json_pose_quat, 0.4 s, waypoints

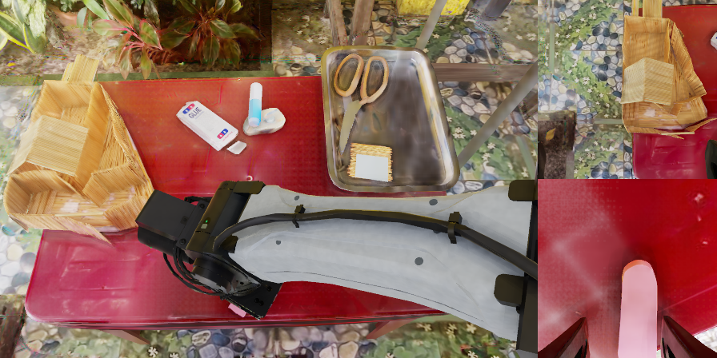R 150 36 19, -1 3 -100, -51 -86 -2, 46. L 277 360 318, 47 1 -88, 1 -100 -1, 98. Camera 45 1 568, 45 -1 -89, -2 -100 0
{"right": {"position": [0.150, 0.036, 0.019], "rotation": [0.014, -0.964, 0.265, 0.007], "gripper": 0.046}, "left": {"position": [0.277, 0.360, 0.318], "rotation": [0.006, -0.971, -0.004, -0.241], "gripper": 0.098}}

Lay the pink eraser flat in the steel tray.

{"right": {"position": [0.149, 0.028, 0.013], "rotation": [0.002, -0.964, 0.265, 0.003]}}
